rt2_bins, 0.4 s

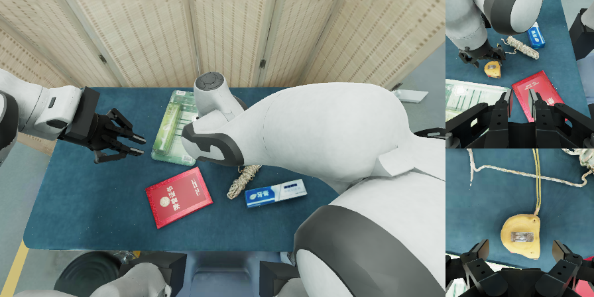R 506 63 67, -2 -1 -100, -99 -13 2, 85. L 367 239 310, 5 -59 -81, -100 -5 -3, 23. Camera 188 3 766, 38 4 -92, 9 -100 -1

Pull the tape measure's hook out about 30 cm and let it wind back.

0 128 128 106 128 128 128 0 129 128 129 128 127 127 186
